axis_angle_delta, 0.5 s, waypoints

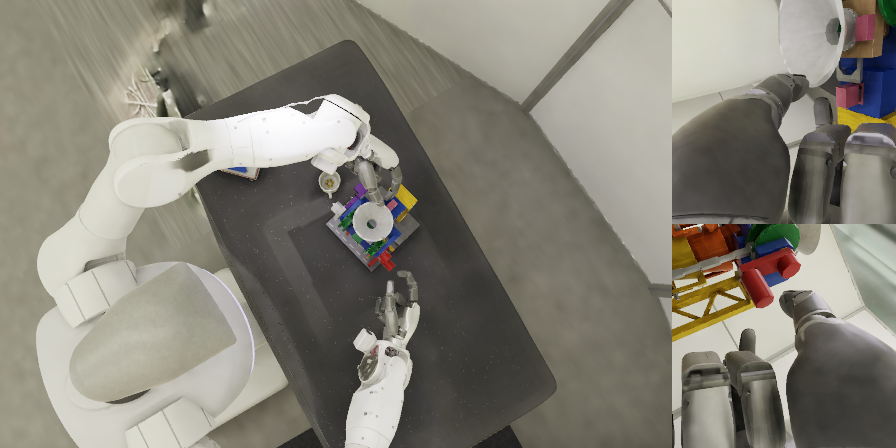R 522 -113 224, 13 92 36, -70 -17 69, 38, tips -51 -74 197, -47 -118 196, -23 -77 97, -4 -81 91, 15 -88 82. L 573 41 356, -29 -72 -63, 73 26 -63, 15, tips -41 85 194, -40 107 193, -21 75 100, -1 76 94, 18 83 84. Camera 385 -87 1322, 8 14 -99, 87 -50 0

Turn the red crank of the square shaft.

right position: 0.3 2.4 0.9; rotation: -0.42 0.89 -0.16 0.2; gripper: 4.0; thumb: 0.0 0.0 0.0; index: 0.0 0.0 0.0
left position: -2.5 5.3 -1.7; rotation: 0.63 -0.74 0.23 1.8; gripper: 1.8; thumb: 0.0 0.1 0.0; index: 0.0 -0.1 0.0
